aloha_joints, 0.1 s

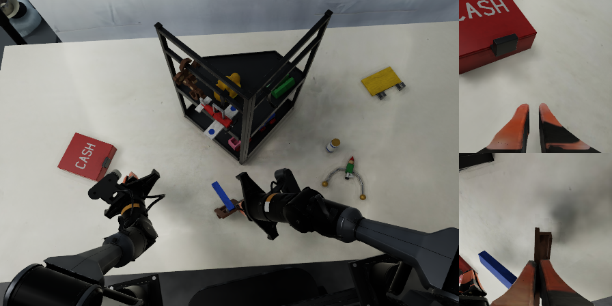R joints 48 97 -46 27 16 90, 198 24 90, 22 47 -85, -82 -38 -42, 6. L joints -27 92 -13 -58 -37 0, 296 304 48, 72 22 -65, 51 -82 28, 9. Camera 73 59 874, 31 -2 -95, -8 -100 -1
[-0.467, 1.604, -0.228, -1.016, -0.642, -0.007, 0.09, 0.846, 1.689, -0.810, 0.471, 0.284, 1.570, 0.06]

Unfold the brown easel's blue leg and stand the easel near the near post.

[-0.617, 1.797, -0.277, -1.249, -0.893, 0.038, 0.09, 0.765, 1.697, -0.892, 0.462, 0.551, 1.670, 0.00]
